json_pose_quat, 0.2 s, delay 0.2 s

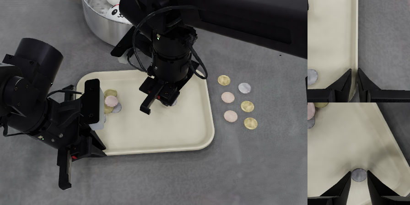R 368 -30 16, 3 0 -100, 81 -58 2, 23. L 268 97 22, -1 -53 -85, -100 1 1, 9. Camera -33 31 620, 54 -4 -84, -8 -100 0
{"right": {"position": [0.368, -0.030, 0.016], "rotation": [0.008, 0.890, 0.456, 0.011], "gripper": 0.023}, "left": {"position": [0.268, 0.097, 0.022], "rotation": [0.197, 0.676, -0.684, 0.191], "gripper": 0.009}}

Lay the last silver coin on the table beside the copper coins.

{"right": {"position": [0.369, -0.033, 0.031], "rotation": [0.012, 0.890, 0.456, 0.009], "gripper": 0.016}, "left": {"rotation": [0.197, 0.676, -0.683, 0.191], "gripper": 0.002}}
